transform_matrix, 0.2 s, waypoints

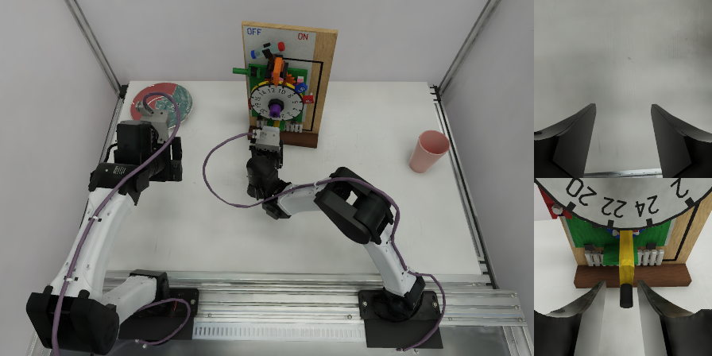R 423 22 138, 99 -16 -1, -16 -99 0, 36. L 286 283 205, 70 -6 -71, -8 -100 0, 59. Camera -169 18 962, 49 2 -87, 1 -100 -1
right matrix: 0.007 -0.156 0.988 0.423 -0.005 -0.988 -0.156 0.022 1.000 -0.004 -0.007 0.138; gripper: 0.036
left matrix: 0.709 -0.080 0.700 0.286 -0.055 -0.997 -0.058 0.283 0.703 0.003 -0.711 0.205; gripper: 0.059

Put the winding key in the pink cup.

right matrix: 0.010 -0.154 0.988 0.435 -0.008 -0.988 -0.154 0.014 1.000 -0.006 -0.011 0.142
left matrix: 0.707 -0.085 0.702 0.286 -0.057 -0.996 -0.063 0.283 0.705 0.004 -0.709 0.205; gripper: 0.060
